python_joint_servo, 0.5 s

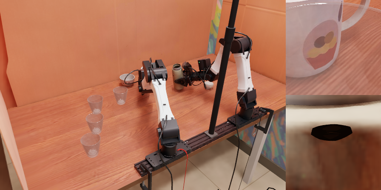R joints 0 112 38 51 -35 -23, 441 -157 85, 77 57 -29, 63 -76 18, 66. L joints -20 146 89 38 22 8, 579 -32 38, 69 -66 -29, -70 -72 0, 72. Camera -588 741 782, 73 -45 -52, -53 -85 0
right.servo_j([-0.005, 1.948, 0.661, 0.899, -0.604, -0.402])
right.gripper.move(0.066)
left.servo_j([-0.354, 2.545, 1.546, 0.670, 0.389, 0.143])
left.gripper.move(0.072)

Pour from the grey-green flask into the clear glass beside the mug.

right.servo_j([-0.094, 1.969, 0.447, 1.239, -0.784, -0.205])
right.gripper.move(0.060)
left.servo_j([-0.355, 2.545, 1.540, 0.660, 0.379, 0.147])
left.gripper.move(0.065)
